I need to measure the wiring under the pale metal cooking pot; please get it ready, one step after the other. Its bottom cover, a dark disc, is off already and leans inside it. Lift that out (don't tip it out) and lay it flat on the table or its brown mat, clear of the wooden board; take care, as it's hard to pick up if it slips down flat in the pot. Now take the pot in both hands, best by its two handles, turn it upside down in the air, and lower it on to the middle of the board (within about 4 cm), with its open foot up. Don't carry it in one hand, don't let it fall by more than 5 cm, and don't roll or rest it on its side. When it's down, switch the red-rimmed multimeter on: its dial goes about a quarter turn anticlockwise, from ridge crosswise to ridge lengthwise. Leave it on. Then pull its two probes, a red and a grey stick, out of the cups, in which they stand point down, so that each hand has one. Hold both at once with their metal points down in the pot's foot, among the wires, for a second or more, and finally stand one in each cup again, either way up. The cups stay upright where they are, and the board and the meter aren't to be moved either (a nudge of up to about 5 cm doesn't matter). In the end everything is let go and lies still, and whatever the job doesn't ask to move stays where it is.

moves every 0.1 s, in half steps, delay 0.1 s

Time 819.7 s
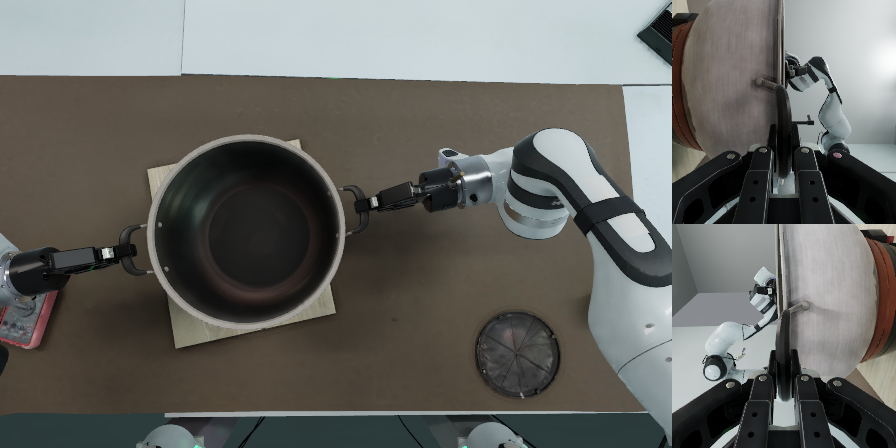C583 R508660274402504479504600499014e598600187 L412658258597504525505400498014e388584155

R475434515500502510490 L480452487498508490490
R481434519500504510490 L487452480498508490490
R485434521500504510490 L493452476498510488490
R485432521500504510490 L493452476498510488490
R485434521500504510490 L493452476498510488490
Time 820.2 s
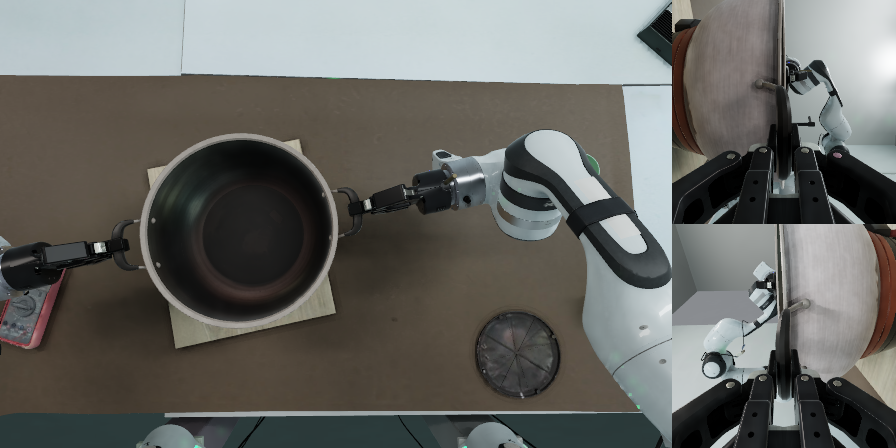C583 R506660274402504478504600499014e597600187 L410658259597505525505400498014e387584157

R485434521500504510490 L493452474498510488490
R487438520498504510490 L497456474496508488490
R495454522498504506490 L503466474496508490490
R501472522 L511478476498508492490
R505488522 L513488480498506496490
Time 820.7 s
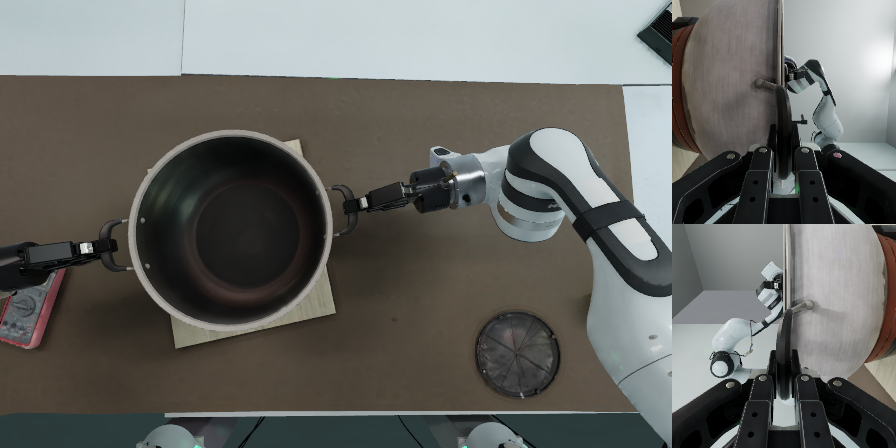C583 R504652274402501479501600500014e597598185 L408653259597501524501400499014e387584157

R505498520 L512496486
R503504516 L508500490
R502506514 L506500494
R502508512 L504500496
R500508508 L504500498
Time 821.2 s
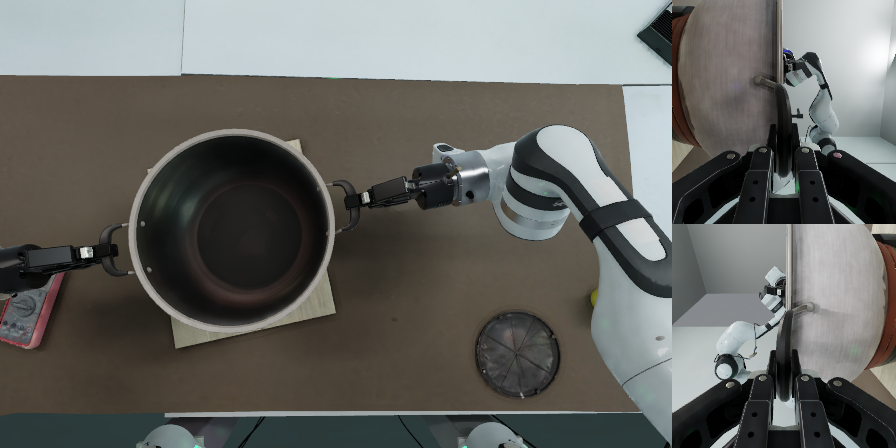C583 R504651275402500480500600499014e597598185 L409652257598500521500400500014e387584157

R500508506
R500506504
R500504502
hold
L498500504
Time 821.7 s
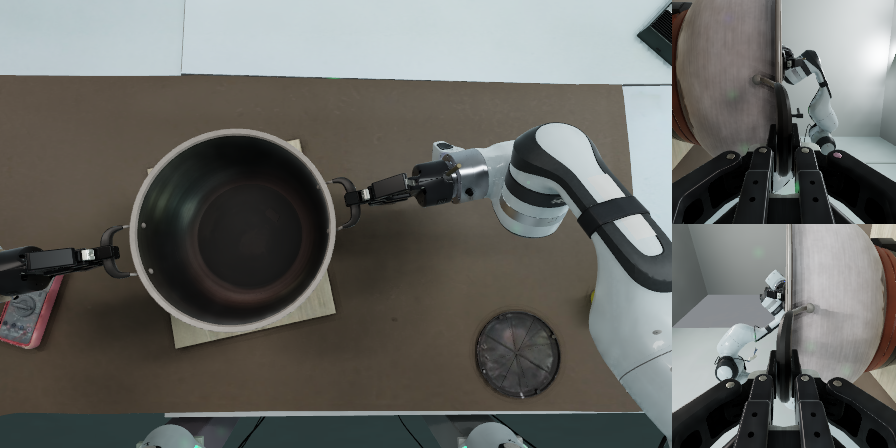C583 R505651277402500481500600499014e597599187 L410652256598500521500400500014e387584156

R500500496 L498500504
R500500494 L498502504
R500502494 L498502504
R500502494 L498502504
R500502494 L498502504
R500502494 L498502504
R500502494 L498502504
R500502494496498498490 L498502504496500500490
R500502494492498498490 L498502504492500498490
R500502494478498495490 L498502504478500497490
R498502494468498493490 L496502504468500493490
R496500494452498490490 L494502504452500490490
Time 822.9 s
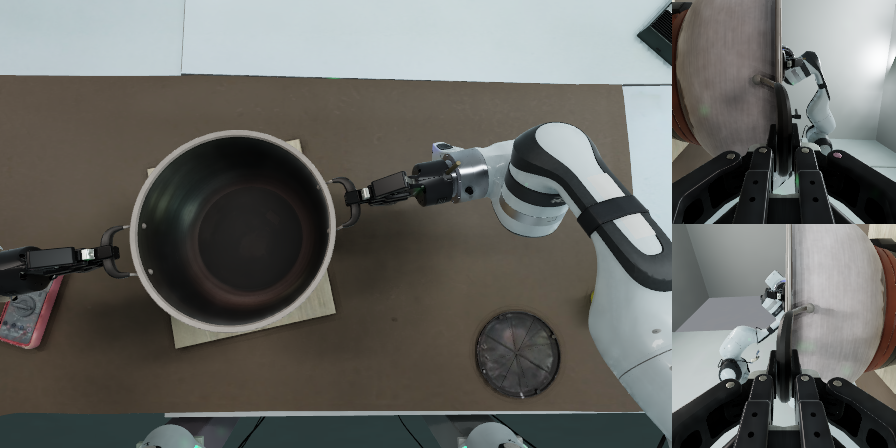C583 R505651277402500481502600490014e597599187 L410651256598500521498400508014e387584155

R494500494440498488490 L492502504442500488490
R490500494427498485490 L488502504429500484490
R486500494419498485490 L484500505421500483490
R482498495415498483490 L480500505415500483490
R476498495413498483490 L474500505413500481490
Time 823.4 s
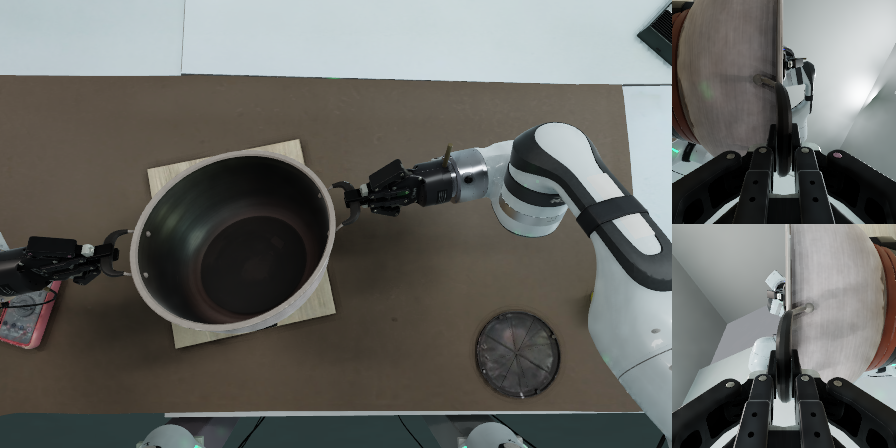C583 R504651277402500481510588453014e597599187 L409651256598500521491412546014e387584155

R472498497411500483490 L470500505411500481490
R468498499409500483490 L468502505411500481490
R468496501407504485490 L466502503409498479490
R466496503407506487490 L466502505409496475490
R464500505405512487490 L464506505409492475490
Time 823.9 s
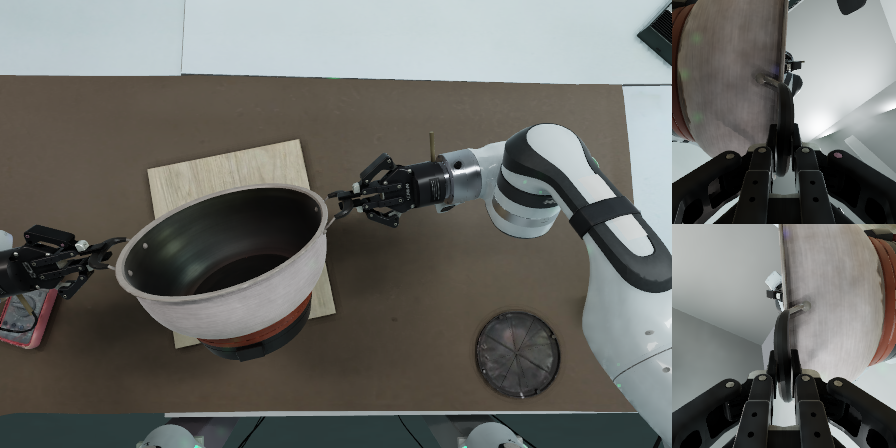C583 R501651277402502480518548414015e596599187 L406651256597501523481450585015e387584155

R464504505405516487490 L464508505409488473490
R468518501405522485490 L466520507407482475490
R472528497405526483490 L468530507407476475490
R476542493407528479490 L472544505405472479490
R482546487407530475490 L476550503405468481490
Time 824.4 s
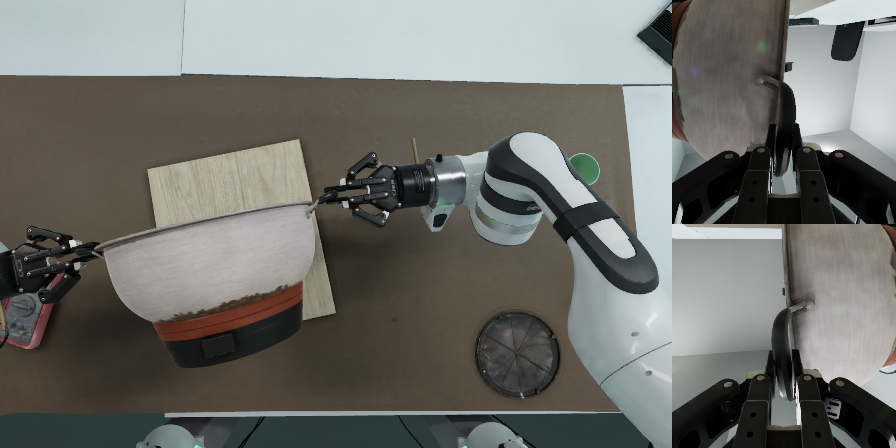C583 R495655280400502491509487401018e594599186 L400655257595505531469511594017e386583153

R485554483409530469482 L478558501405468485483
R489560480409530467481 L482564499405470487481
R495568480411528463480 L488574498406472491481
R499574482411526461479 L492582496404476493480
R505582480413520459479 L496590494404482497490
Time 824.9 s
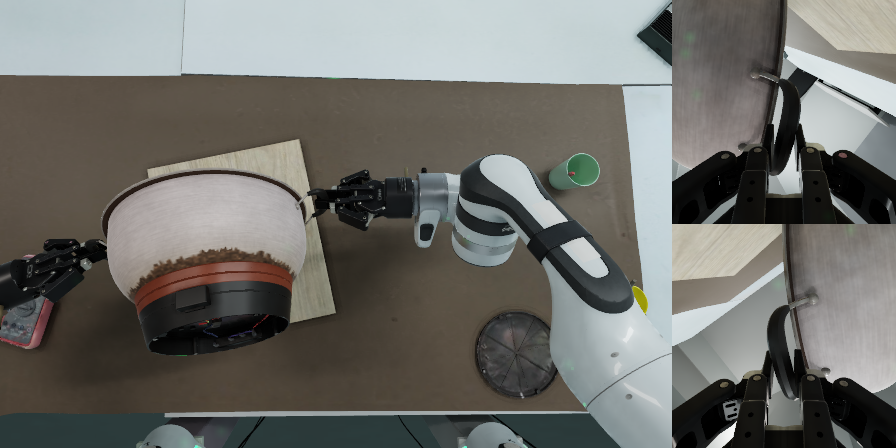C583 R491669281402519502486436425021e591597183 L397668258588521542455562564021e387582149

R507588480413516459490 L500594494404486499490
R509592484415512459490 L502598496406490499490
R510598490417508461490 L502602498406494497490
R506602498427504467490 L498606504416498495490
R500606504433502472490 L494608510424502495490
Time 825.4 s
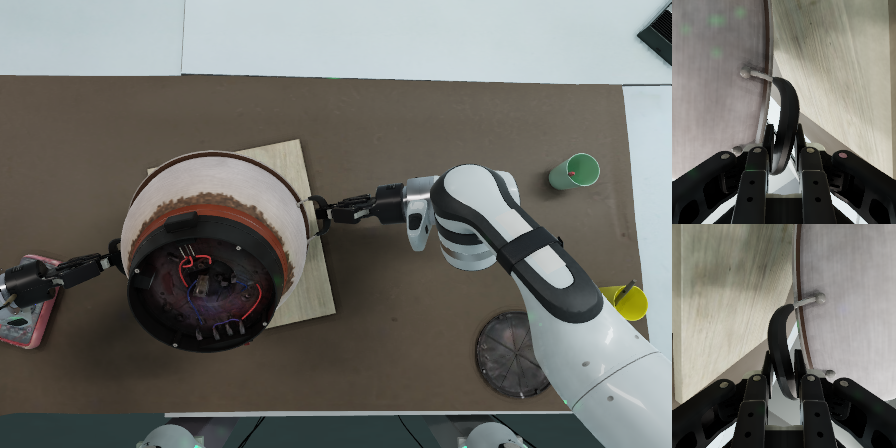C583 R492684277409540492464412470021e588599185 L398683256586540531454587516020e388583153

R498602506447498480490 L492608514440504496490
R498598506457496485490 L494604512450506494490
R500586506474496489490 L496592508466506495490
R500574502484494493490 L496582504478508495490
R500558500492494494490 L496566502486508494490
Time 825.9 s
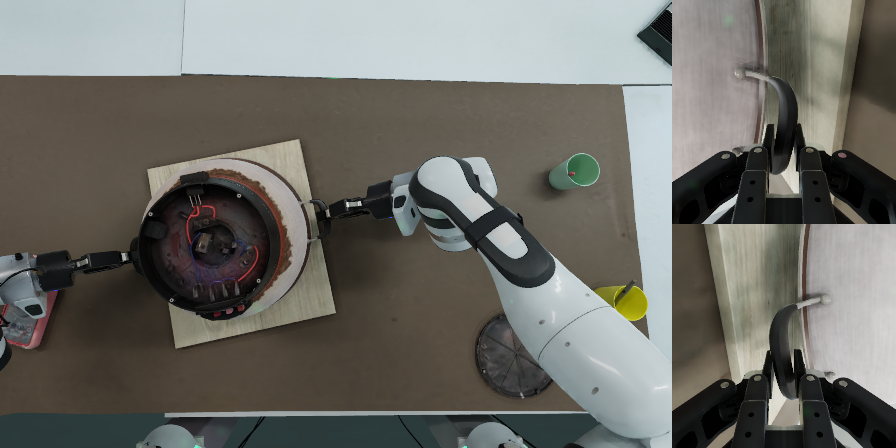C583 R492703278412544483456410494020e586608194 L397701257586546520455589490019e387588167

R500544500496494496490 L498554502492506494490
R500530500498496496482 L500538504496506494482
R502522500500494496482 L500528504500506494482
R502510500502494496482 L500516504502506494482
R500504500504494496490 L500510504502506494490
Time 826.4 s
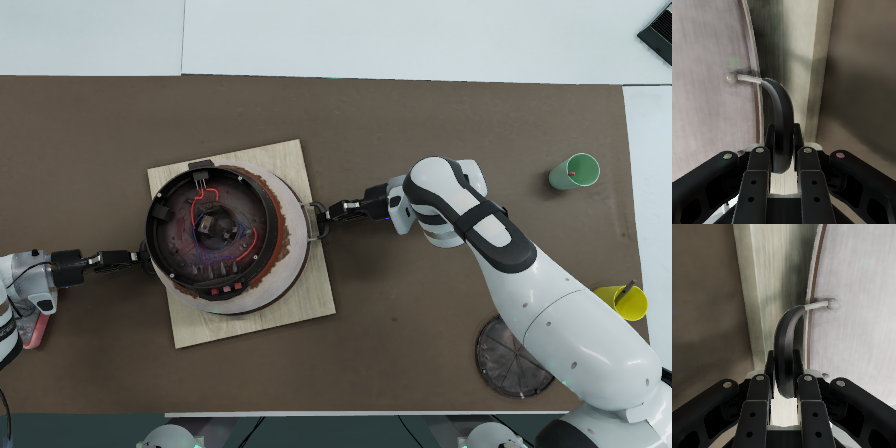C583 R492709278412544481456410497018e585612197 L397708257586547518455588486017e386591174

R502500500504494496490 L500508504502506494490
R502500500504494496490 L502508502502506494490
R502502498504494496490 L502508502502506494490
R502502498502494496490 L502508502502506494490
R502502496502494496490 L502508500502506494490
R500502496 L500506500504504496490
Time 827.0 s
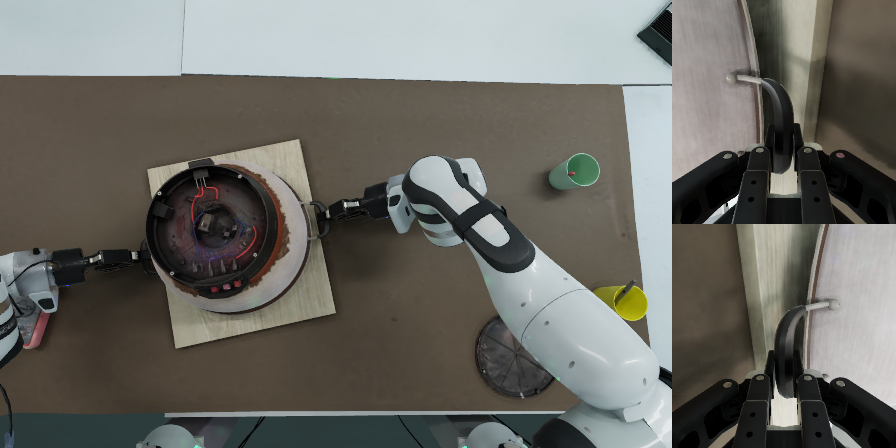C583 R492709279413545481455411495017e585612197 L397709257587546516456588486017e386592175

R500502494
R500502494
R500502494 L500494500
R502502496 L502494502
R502502496 L502494502
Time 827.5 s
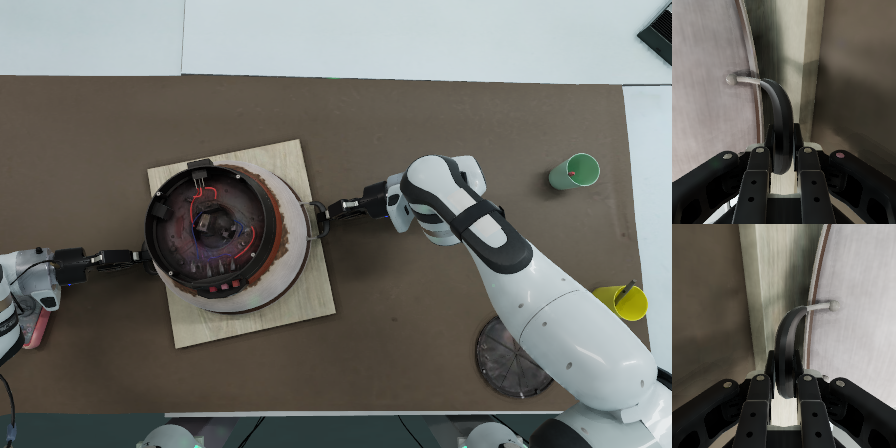C583 R492709278413546480454411494017e584613197 L397710257588545516456589488017e385593177

L500494502
L500494500
L500494500
L500494500
L500494500
L500494500
L500494500
L502496500
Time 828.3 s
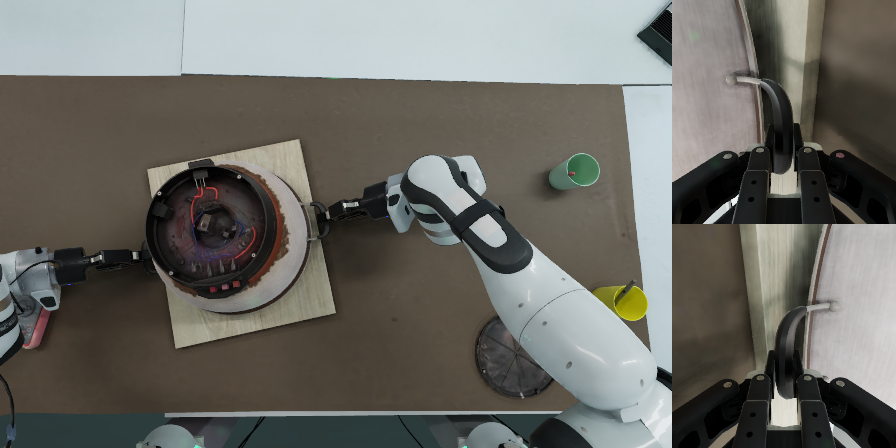C583 R492709278413545479455411495017e584613197 L397709257588545516456589489017e385593177

hold
hold
hold
hold
hold
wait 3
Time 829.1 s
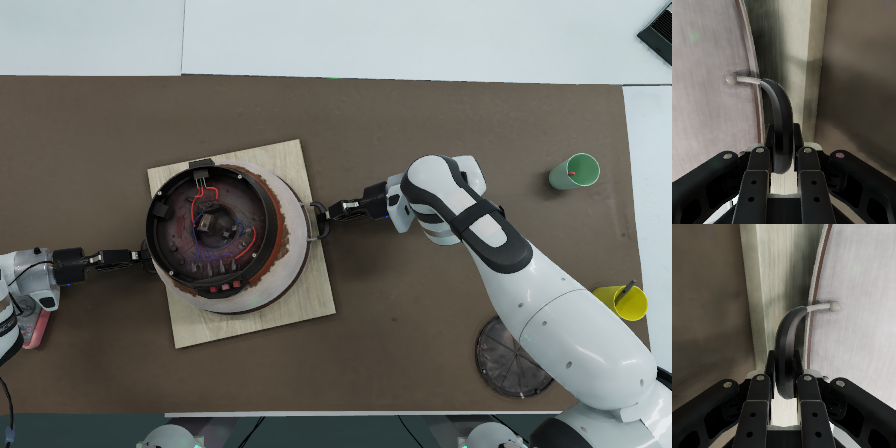C583 R492710278413545479455411495017e584613197 L397709257588545516456589489017e385593177

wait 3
R498504500 L500504500
R498510500 L500508500
R498516500 L500512500
R498520502 L500516500
R498520502 L500516502
R498520504 L498518504
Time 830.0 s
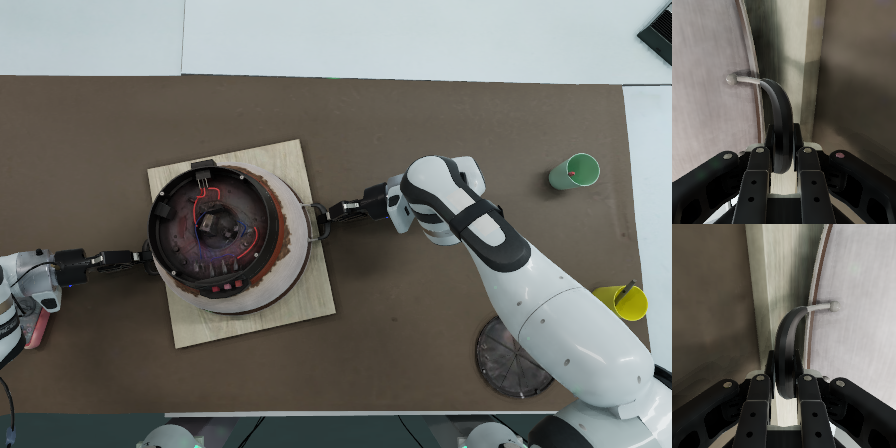C583 R493712277414546479454411496017e584613198 L397710257588545517456589488017e385593176

R496514504 L498514504
R496508506 L498514504
R498502508506502502514 L492510504500502500514
R502498510506500502508 L488508502500504500508
R510496512506500502508 L482508501500504500508
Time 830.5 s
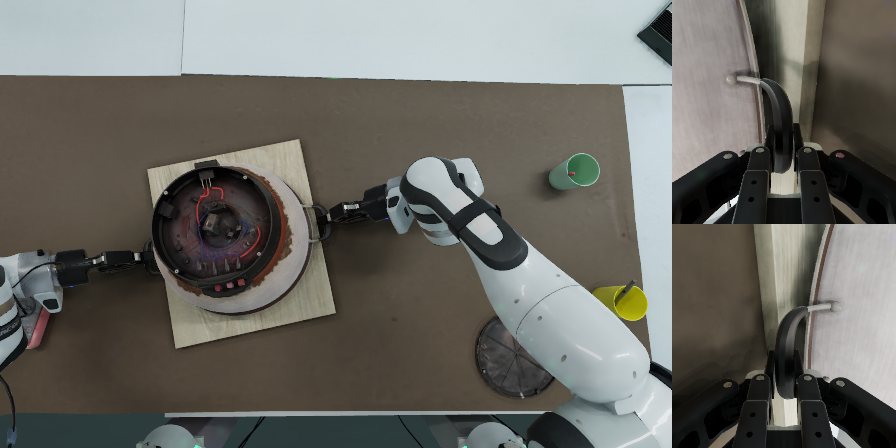C583 R493713277414546478454411497025e584614198 L397710257588545517456589488023e385593176

R518496513 L472508499
R527492515 L464506497
R533490515 L458506493
R541482515 L450500490
R544476512 L446496488498506500500
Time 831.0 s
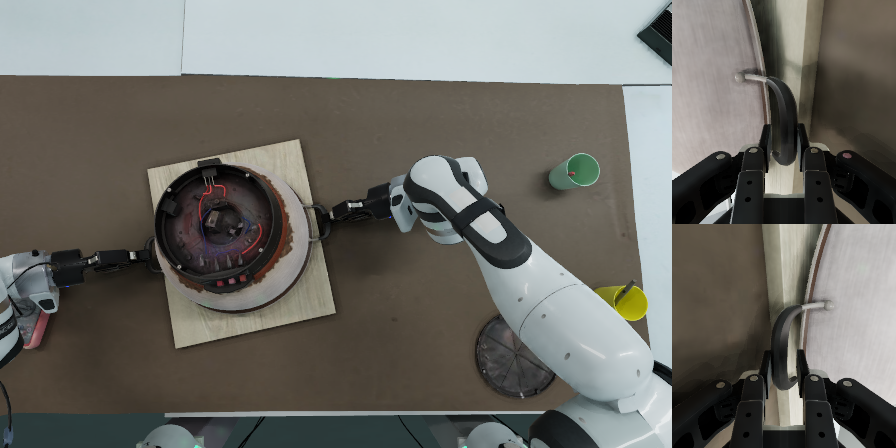C583 R496714279414546479454411497025e586614198 L394709258587545519457589488025e384593176

R540474511 L449498486498508500500
R542468507 L451486482496508502500
R542468501 L451490476494508508500
R536484495 L459506473492508508500
R530500491502500494500 L467522475492508508500
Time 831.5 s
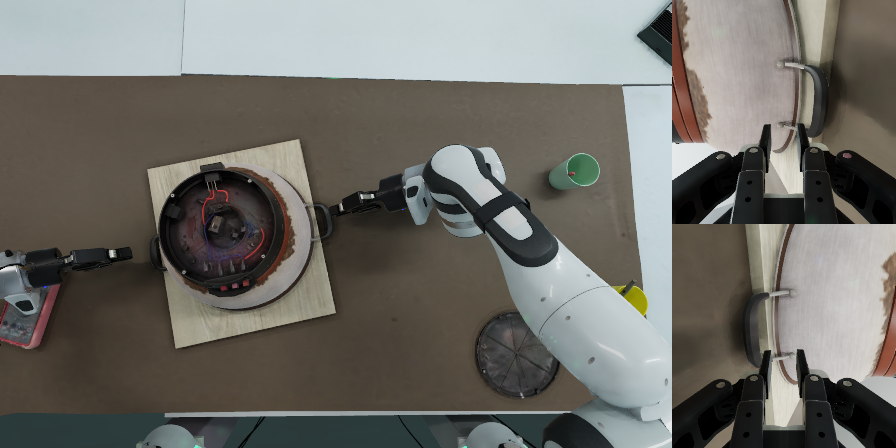C583 R500704282412543480457410495025e588612197 L389700258589541521460591490025e383592174

R526516489500500492500 L475538475490510508500
R523526485498500492500 L479550477490510510500
R523528485498500492500 L479552477490510510500
R523528485498500492500 L479552479490508510500
R520524489500502494500 L479548485492506508500
